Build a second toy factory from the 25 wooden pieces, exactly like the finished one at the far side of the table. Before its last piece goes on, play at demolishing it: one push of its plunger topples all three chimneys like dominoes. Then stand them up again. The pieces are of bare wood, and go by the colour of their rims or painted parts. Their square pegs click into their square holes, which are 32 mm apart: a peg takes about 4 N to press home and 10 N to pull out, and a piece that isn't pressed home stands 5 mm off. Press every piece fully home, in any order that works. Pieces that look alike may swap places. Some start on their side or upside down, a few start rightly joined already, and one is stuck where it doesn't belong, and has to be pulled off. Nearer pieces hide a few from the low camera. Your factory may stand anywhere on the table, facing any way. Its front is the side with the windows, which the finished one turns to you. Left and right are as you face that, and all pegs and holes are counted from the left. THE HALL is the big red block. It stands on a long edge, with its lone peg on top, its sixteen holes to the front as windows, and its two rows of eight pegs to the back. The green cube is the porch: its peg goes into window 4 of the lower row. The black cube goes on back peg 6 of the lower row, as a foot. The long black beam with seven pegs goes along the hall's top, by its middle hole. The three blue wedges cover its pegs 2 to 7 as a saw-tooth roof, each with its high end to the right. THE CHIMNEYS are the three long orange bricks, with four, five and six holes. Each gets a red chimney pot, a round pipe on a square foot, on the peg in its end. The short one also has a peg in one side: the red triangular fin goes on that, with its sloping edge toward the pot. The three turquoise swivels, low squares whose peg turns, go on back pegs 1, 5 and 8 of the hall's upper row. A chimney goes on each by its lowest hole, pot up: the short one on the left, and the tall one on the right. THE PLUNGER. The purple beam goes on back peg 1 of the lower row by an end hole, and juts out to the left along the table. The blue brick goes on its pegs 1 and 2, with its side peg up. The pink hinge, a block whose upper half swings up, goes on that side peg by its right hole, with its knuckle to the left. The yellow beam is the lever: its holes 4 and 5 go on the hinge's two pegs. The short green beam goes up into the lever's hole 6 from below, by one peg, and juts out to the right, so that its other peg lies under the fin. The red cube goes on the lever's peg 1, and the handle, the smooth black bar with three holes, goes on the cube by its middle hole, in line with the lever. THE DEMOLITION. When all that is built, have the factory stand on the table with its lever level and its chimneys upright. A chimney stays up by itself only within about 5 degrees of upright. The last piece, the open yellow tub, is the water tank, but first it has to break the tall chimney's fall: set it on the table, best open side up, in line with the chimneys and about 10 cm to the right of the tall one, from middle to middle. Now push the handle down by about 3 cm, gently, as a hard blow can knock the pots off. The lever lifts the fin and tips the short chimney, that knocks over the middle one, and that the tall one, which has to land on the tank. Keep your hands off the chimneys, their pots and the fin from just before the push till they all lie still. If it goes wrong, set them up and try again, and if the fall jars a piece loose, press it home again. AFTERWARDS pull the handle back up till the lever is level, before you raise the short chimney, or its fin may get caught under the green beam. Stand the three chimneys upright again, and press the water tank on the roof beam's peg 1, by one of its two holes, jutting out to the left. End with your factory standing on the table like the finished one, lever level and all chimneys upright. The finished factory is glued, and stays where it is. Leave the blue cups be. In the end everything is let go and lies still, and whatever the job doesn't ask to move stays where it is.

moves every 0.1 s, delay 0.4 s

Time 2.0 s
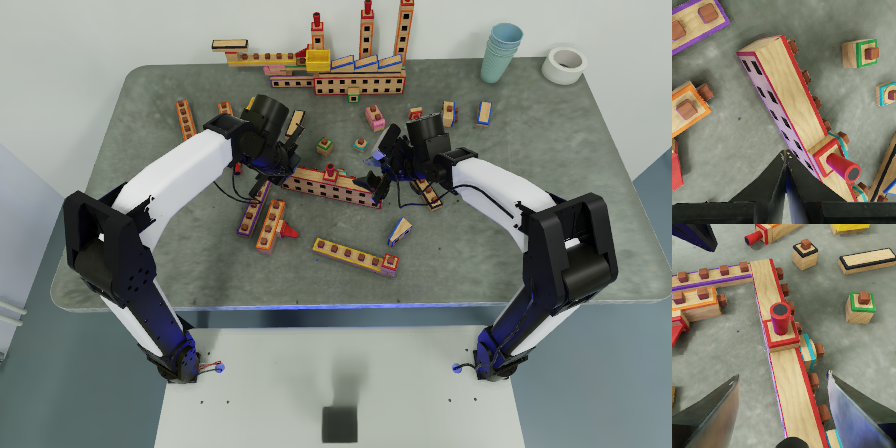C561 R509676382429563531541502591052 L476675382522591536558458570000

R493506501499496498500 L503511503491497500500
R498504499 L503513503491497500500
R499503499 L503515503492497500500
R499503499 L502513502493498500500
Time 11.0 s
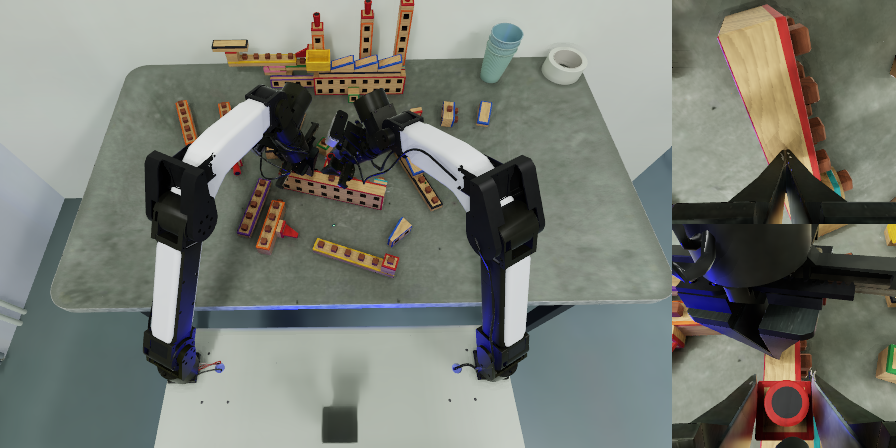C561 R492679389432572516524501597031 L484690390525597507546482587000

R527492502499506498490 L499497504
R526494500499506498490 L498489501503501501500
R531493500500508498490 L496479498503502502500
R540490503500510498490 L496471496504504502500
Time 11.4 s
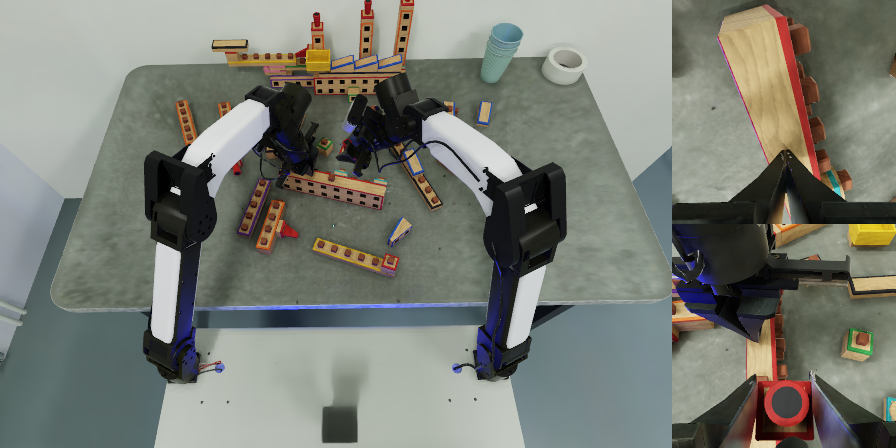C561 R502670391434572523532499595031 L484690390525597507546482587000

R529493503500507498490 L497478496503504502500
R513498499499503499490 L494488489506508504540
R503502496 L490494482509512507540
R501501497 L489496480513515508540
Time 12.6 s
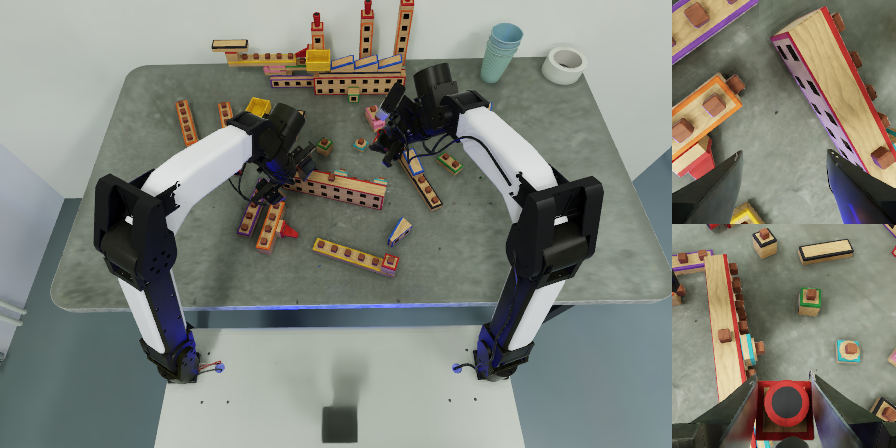C561 R518666394440573532545497589031 L475685376512596524573475564052

L490500485514516508500
L490500484514516508500
L490500484514517507500
L490499484514516507500
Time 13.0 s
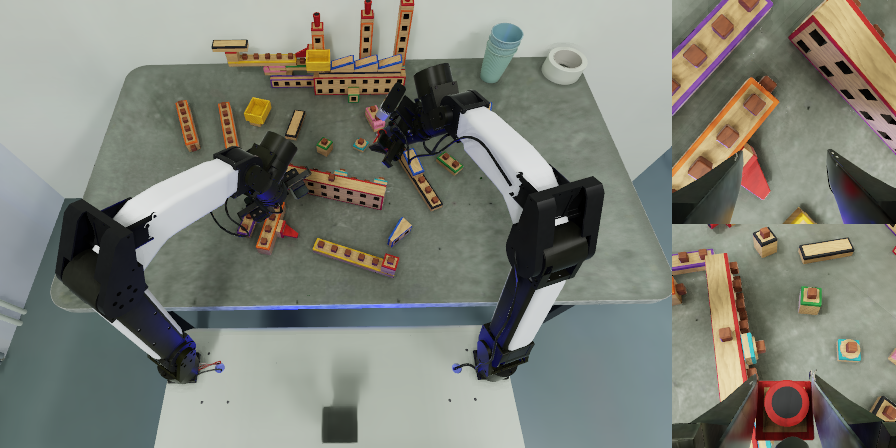C561 R518666393440574532545497589031 L470687368508593536586475545052

L491499484514516507500
L491500484515516508500
L491499484514516507500
L495497492510511504500
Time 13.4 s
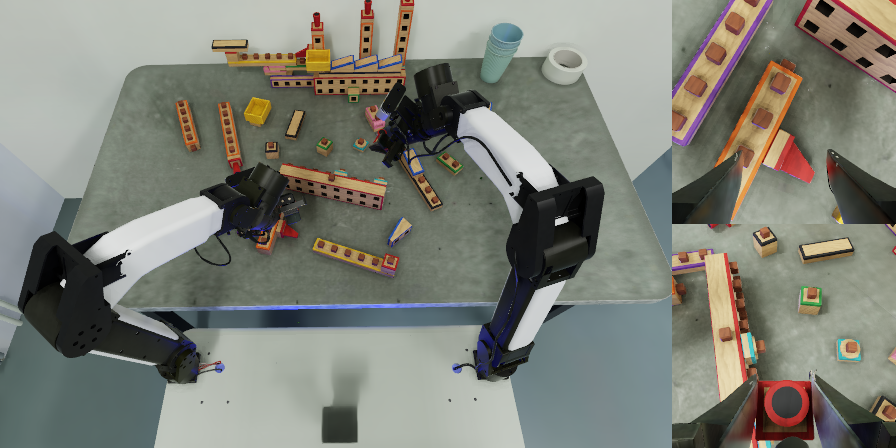C561 R518666393440574532545497589031 L465689359507588547595480524052

L497497494509509504500
L497498492509509504500
L495499491509509504500
L498497496507507502500
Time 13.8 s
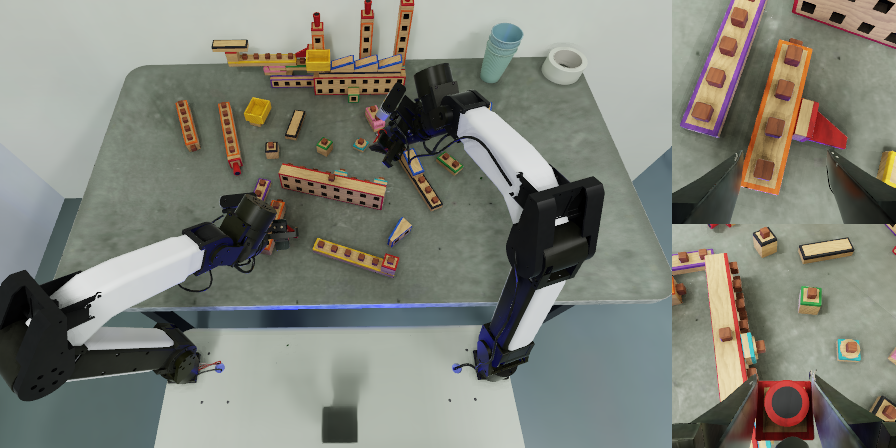C561 R518666393440574532545497589031 L461691352509581557599487503052

L499498499506506501500
L500500499506506501500
L499501499506506502500
L500501500507506502500
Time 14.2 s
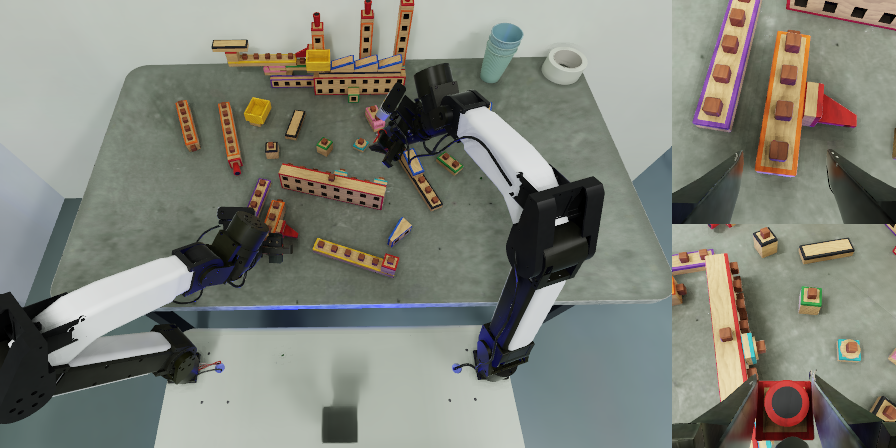C561 R518666393440574532545498589031 L459692348510578562600493493052

L500500500507507501500
L501500500506506501500
L502497501504504500500
L503496502503502499500
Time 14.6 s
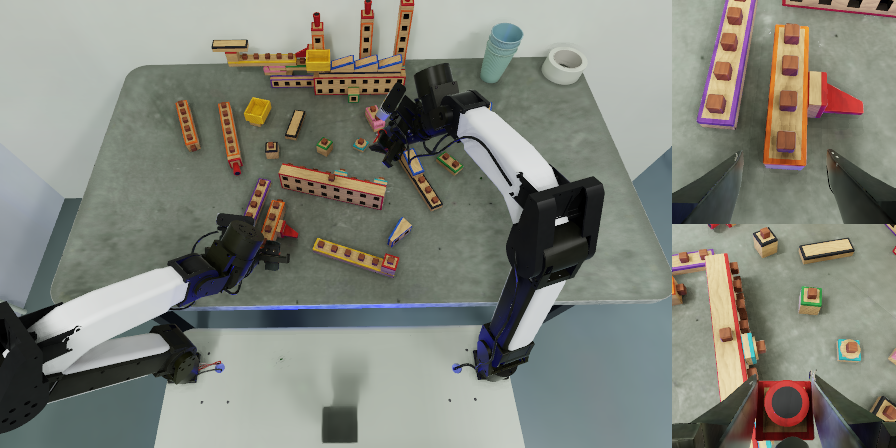C561 R518666393440574532545498589031 L457694347511575565599498485052

L503495502503501498500
L503496502502501498500
L503496502
L503495502
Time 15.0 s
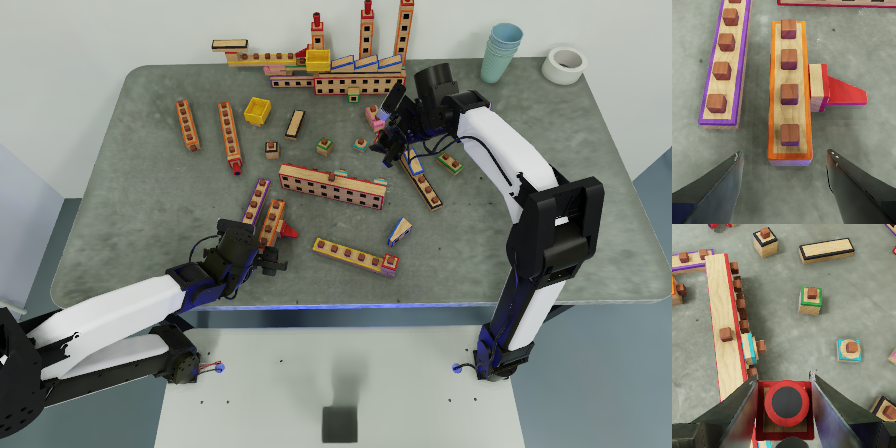C561 R518666393440574532545498589031 L457695346513573568598501480052

L503496501
L502498500
L502499500
hold
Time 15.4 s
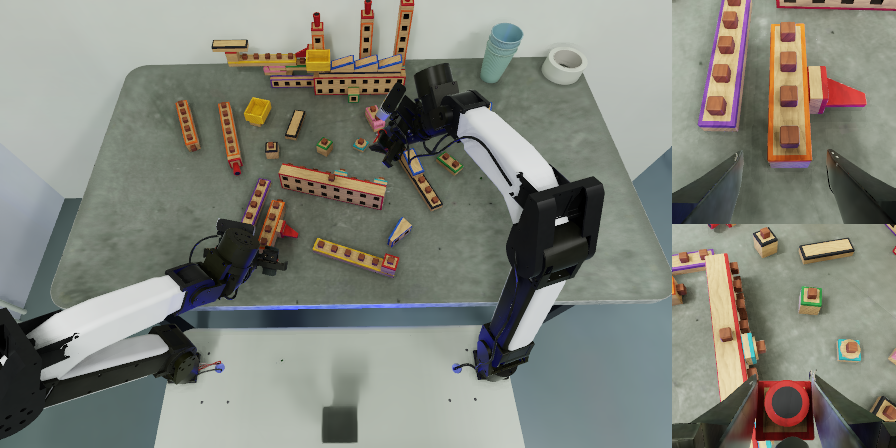C561 R518666393440574532545498589031 L457695346513572568598501480052

hold
hold
hold
L502507507
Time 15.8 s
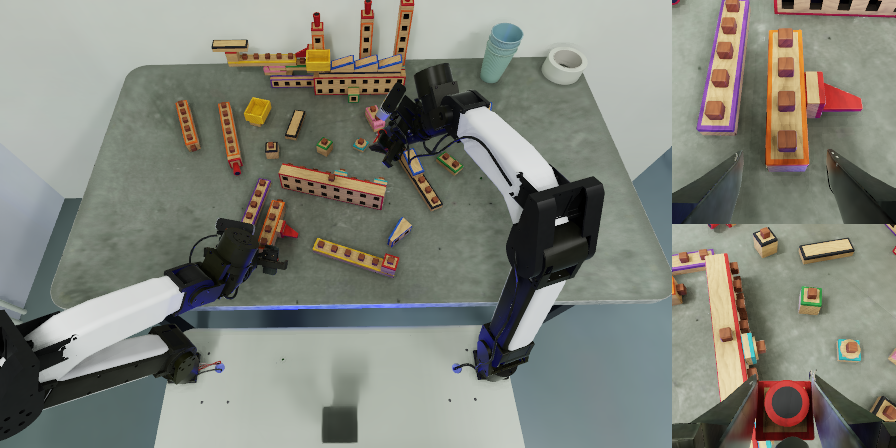C561 R518666393440574532545498589031 L457694347514571569598500480052

L504512512
L504513514
L503507509
L502506508
L501507507501500499500
L501507507
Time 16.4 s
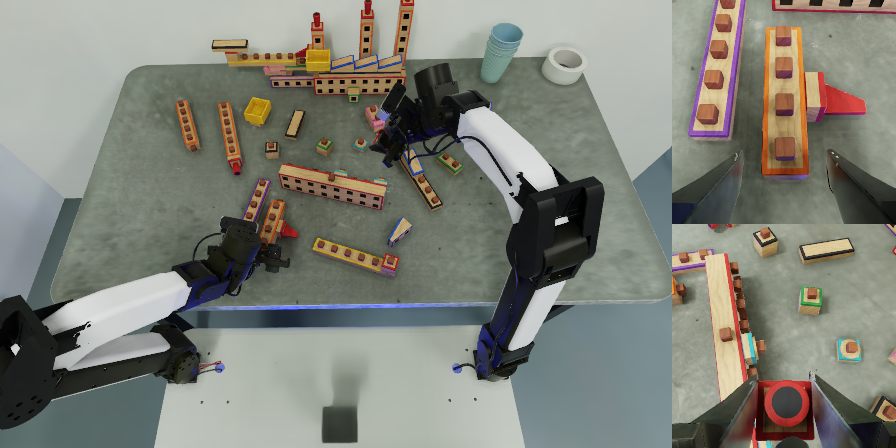C561 R518666393440574532545498589031 L458697349514572568598500479052

L502506506
L502506506
L501506506
L501505506
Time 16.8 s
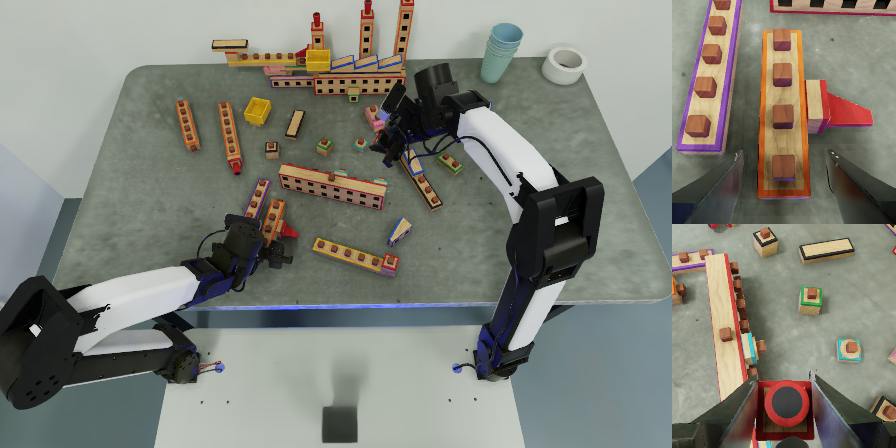C561 R518666393440574532545498589031 L459700352515571569598499479052

L501503505
L501501503
hold
L499501500500500500460
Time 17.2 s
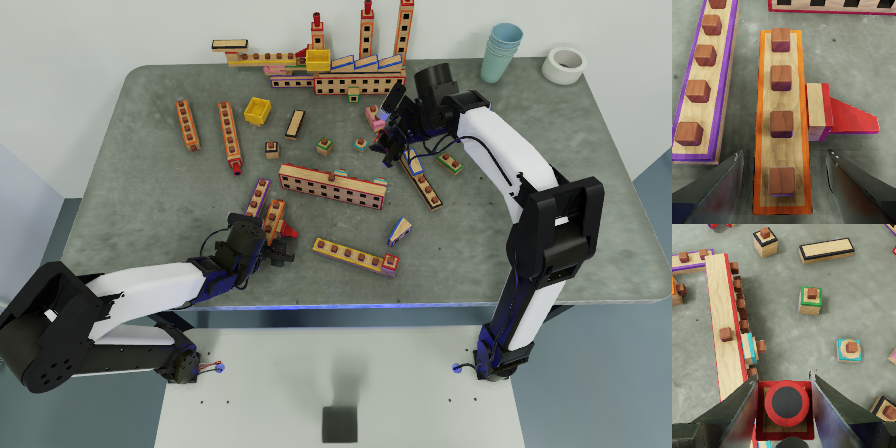C561 R518666393440574532545498589031 L460702354515571569598499479052

L499501500500500500460
L499501500500500500462
L499501499500500500470
L499501499500500500470
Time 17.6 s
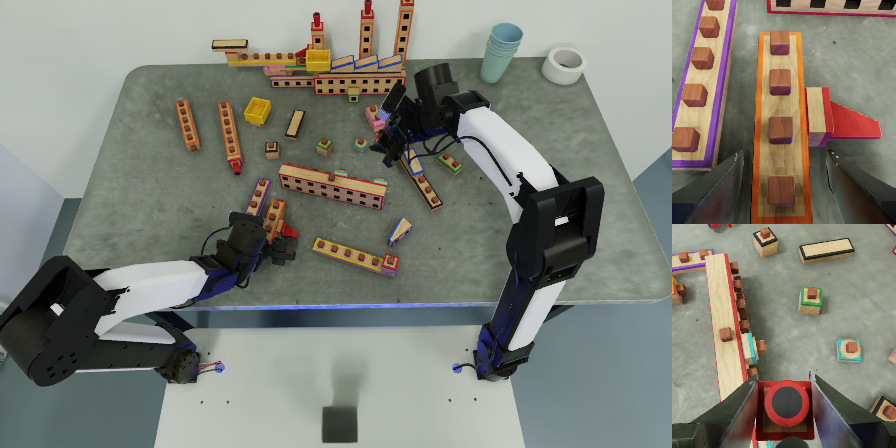C561 R518666393440574532545498589031 L460703355515570569598499479052

L499501499500500500470
hold
hold
hold
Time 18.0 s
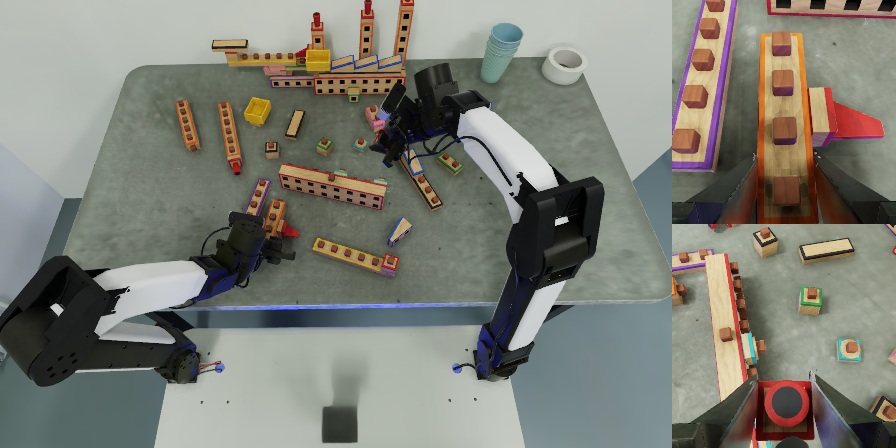C561 R518666393440574532545498589031 L460703355516570570598499479032

hold
R495496501494502504490 L502486501501501500490
R490492501489504508490 L504471503502503499490
R491495500490504508490 L505472504503503498490
R491496499487504509490 L510473508507506496490
R489493501485505510490 L514471511509510495490
